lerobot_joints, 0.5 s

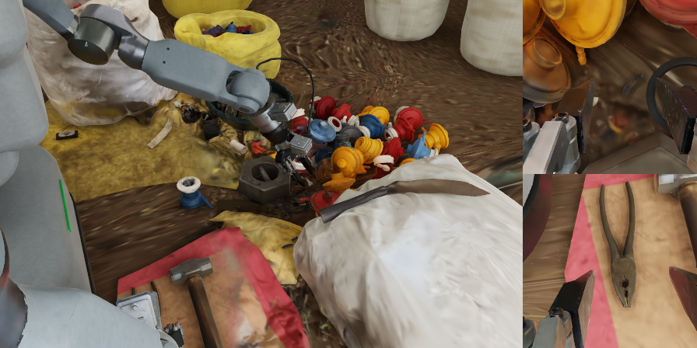R joints -79 8 -23 92 15 30 -22, 121 -302 145, 7 67 -73, 99 -11 0, 54. L joints 28 -83 15 -44 11 28 27, 618 11 69, 42 -28 -86, -83 -50 -24, 43. Camera 116 -747 836, 33 69 -64, 90 -44 -1
{"right_j1.pos": -79.0, "right_j2.pos": 7.8, "right_j3.pos": -23.2, "right_j4.pos": 92.4, "right_j5.pos": 15.2, "right_j6.pos": 30.0, "right_j7.pos": -21.8, "right_grip.pos": 53, "left_j1.pos": 28.0, "left_j2.pos": -83.5, "left_j3.pos": 14.7, "left_j4.pos": -43.7, "left_j5.pos": 11.3, "left_j6.pos": 28.4, "left_j7.pos": 27.1, "left_grip.pos": 43}

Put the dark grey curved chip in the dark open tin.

{"right_j1.pos": -79.0, "right_j2.pos": 7.8, "right_j3.pos": -23.2, "right_j4.pos": 92.4, "right_j5.pos": 15.2, "right_j6.pos": 30.0, "right_j7.pos": -21.8, "right_grip.pos": 54, "left_j1.pos": 25.7, "left_j2.pos": -86.8, "left_j3.pos": 15.5, "left_j4.pos": -32.8, "left_j5.pos": 11.9, "left_j6.pos": 21.1, "left_j7.pos": 25.5, "left_grip.pos": 29}
